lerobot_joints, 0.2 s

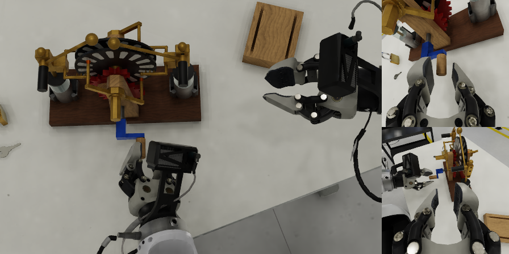R joints 35 -64 -92 -102 0 -17 -63, 443 -139 239, 40 89 -24, 91 -41 -1, 25. L joints 80 -73 -36 -96 109 34 -42, 452 57 74, 93 -2 -36, -22 -84 -50, 31. Camera 204 50 925, 30 -9 -95, -29 -96 0
{"right_j1.pos": 35.3, "right_j2.pos": -63.5, "right_j3.pos": -92.0, "right_j4.pos": -102.3, "right_j5.pos": 0.1, "right_j6.pos": -17.4, "right_j7.pos": -62.9, "right_grip.pos": 20, "left_j1.pos": 80.0, "left_j2.pos": -73.4, "left_j3.pos": -35.8, "left_j4.pos": -96.4, "left_j5.pos": 108.7, "left_j6.pos": 34.5, "left_j7.pos": -42.1, "left_grip.pos": 25}

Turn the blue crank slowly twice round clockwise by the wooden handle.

{"right_j1.pos": 35.3, "right_j2.pos": -63.5, "right_j3.pos": -92.0, "right_j4.pos": -102.3, "right_j5.pos": 0.1, "right_j6.pos": -17.4, "right_j7.pos": -62.9, "right_grip.pos": 20, "left_j1.pos": 79.5, "left_j2.pos": -73.7, "left_j3.pos": -36.0, "left_j4.pos": -95.7, "left_j5.pos": 108.3, "left_j6.pos": 34.3, "left_j7.pos": -41.7, "left_grip.pos": 25}
